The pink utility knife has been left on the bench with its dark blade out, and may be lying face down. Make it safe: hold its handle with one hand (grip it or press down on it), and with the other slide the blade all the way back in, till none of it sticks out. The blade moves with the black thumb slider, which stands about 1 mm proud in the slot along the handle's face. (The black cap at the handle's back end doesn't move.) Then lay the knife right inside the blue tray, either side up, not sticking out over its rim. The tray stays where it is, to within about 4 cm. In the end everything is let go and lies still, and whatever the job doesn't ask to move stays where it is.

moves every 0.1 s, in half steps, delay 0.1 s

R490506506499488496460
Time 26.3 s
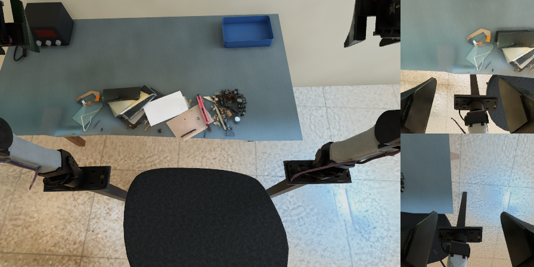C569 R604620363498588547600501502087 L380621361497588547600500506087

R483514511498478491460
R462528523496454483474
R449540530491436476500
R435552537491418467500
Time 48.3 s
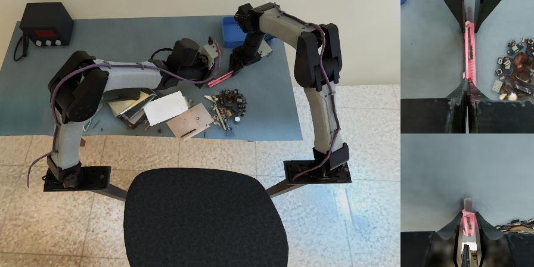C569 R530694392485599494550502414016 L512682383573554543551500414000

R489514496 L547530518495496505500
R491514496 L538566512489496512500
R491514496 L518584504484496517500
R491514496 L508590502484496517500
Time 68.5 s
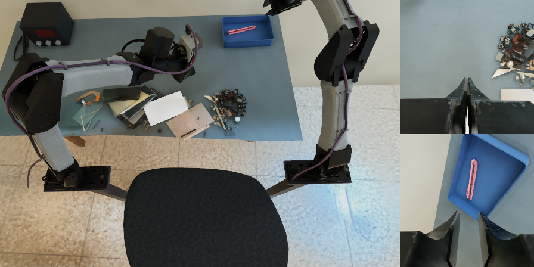C569 R560657434500585552533550420025 L495669379571555545553500416000

hold
hold
hold
hold
hold
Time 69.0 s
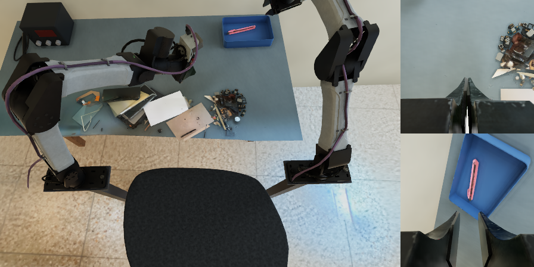C569 R559657434499585553533550420025 L495669379571555545553500416000

hold
hold
hold
hold
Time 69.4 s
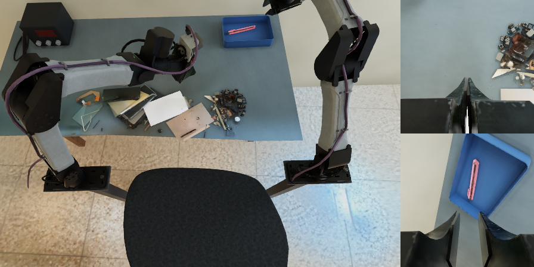C569 R559656434499585553533550420025 L495669379571555545553500416000

hold
hold
hold
hold
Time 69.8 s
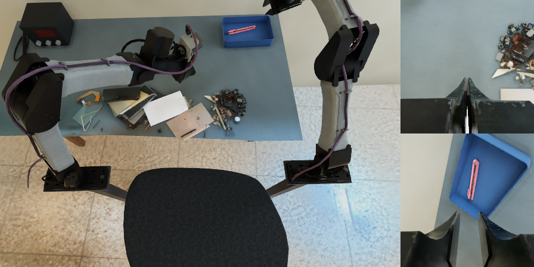C569 R559656434499585553533550420025 L495669379571555545553500416000

done
